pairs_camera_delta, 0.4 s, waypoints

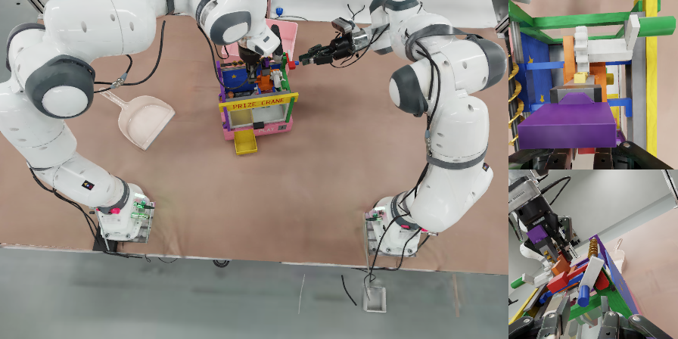R 185 -409 1016, -95 30 6, -16 -65 74, 35. L -12 -323 959, 0 35 94, 12 93 -35, 17. Camera 1090, 1 -32 -95

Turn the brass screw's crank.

R: position x=-17 y=+8 z=-1 rotation rx=-0.6 ry=+0.0 rz=+0.5 grip=-1 | L: position x=+5 y=+18 z=-6 rotation rx=+0.1 ry=+0.0 rz=-0.6 grip=-16
